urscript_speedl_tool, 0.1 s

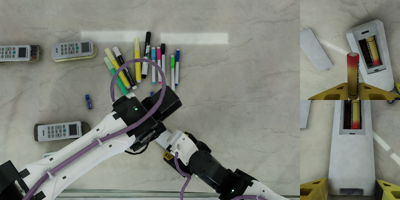R 57 834 34, -57 67 47, 64 0 77, 44. L -24 779 64, 5 100 -3, 85 -3 52, 9. Camera 847, -1 98 20, 100 1 0

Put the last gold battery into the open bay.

speedl(in_tool([0.000, 0.000, 0.000, 0.00, 0.00, 0.00]), a=5) # right
rq_move(162) # right
speedl(in_tool([-0.011, 0.101, 0.027, -0.25, -0.07, -0.35]), a=5) # left
rq_move(246) # left
